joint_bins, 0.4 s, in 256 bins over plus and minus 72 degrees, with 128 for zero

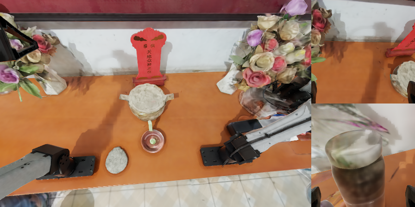R joints -69 107 42 47 -57 -8, 277 -650 140, 97 -20 -17, -22 -97 -11, 90. L joints -17 52 97 -83 -7 -14, 177 276 405, 78 -12 -62, -5 -99 12, 98. Camera -80 -1 566, 54 -6 -84, -7 -100 3

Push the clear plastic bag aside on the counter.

135 133 134 125 136 124 235 128 128 128 128 128 128 255
